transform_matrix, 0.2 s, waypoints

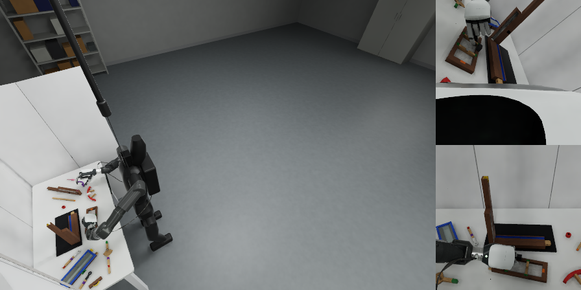R 404 -262 165, 54 80 -27, 67 -21 71, 45, tips -61 119 175, -55 187 167, -41 122 106, -58 127 97, -85 124 93. L 459 48 13, 58 -26 -78, -31 -95 8, 18, tips -6 133 184, -6 172 179, 5 124 115, 24 130 113, 45 130 116. Camera -29 1224 1692, -37 -59 -72, -84 53 0
right matrix: -0.512 0.668 0.540 0.404 0.563 -0.214 0.798 -0.262 0.649 0.713 -0.266 0.165; gripper: 0.045; thumb: -0.061 0.119 0.175; index: -0.055 0.187 0.167; middle: -0.041 0.122 0.106; ring: -0.058 0.127 0.097; little: -0.085 0.124 0.093
left matrix: 0.756 -0.311 0.576 0.459 -0.193 -0.947 -0.258 0.048 0.625 0.084 -0.776 0.013; gripper: 0.018; thumb: -0.006 0.133 0.184; index: -0.006 0.172 0.179; middle: 0.005 0.124 0.115; ring: 0.024 0.130 0.113; little: 0.045 0.130 0.116

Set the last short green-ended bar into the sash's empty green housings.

right matrix: -0.512 0.668 0.540 0.404 0.563 -0.215 0.798 -0.262 0.649 0.713 -0.266 0.165; gripper: 0.050; thumb: -0.061 0.120 0.175
left matrix: 0.751 -0.305 0.586 0.458 -0.185 -0.949 -0.256 0.052 0.634 0.084 -0.769 0.019; gripper: 0.026; index: -0.006 0.171 0.179
